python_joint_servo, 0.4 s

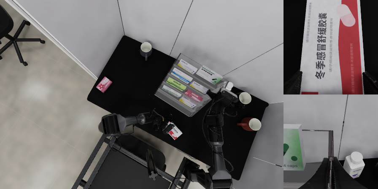R joints 29 97 -93 -51 43 59, 477 -159 313, 90 -8 -42, -9 -100 0, 2. L joints -51 96 -52 -40 29 97, 190 -23 56, 3 -55 -83, -91 32 -25, 64. Camera 136 145 1065, 15 8 -98, 47 -88 0
right.servo_j([0.501, 1.698, -1.624, -0.895, 0.748, 1.027])
right.gripper.move(0.002)
left.servo_j([-0.885, 1.669, -0.900, -0.701, 0.502, 1.687])
left.gripper.move(0.064)

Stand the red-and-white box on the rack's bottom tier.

right.gripper.move(0.000)
left.servo_j([-0.831, 1.477, -0.621, -0.320, -0.162, 1.655])
left.gripper.move(0.047)
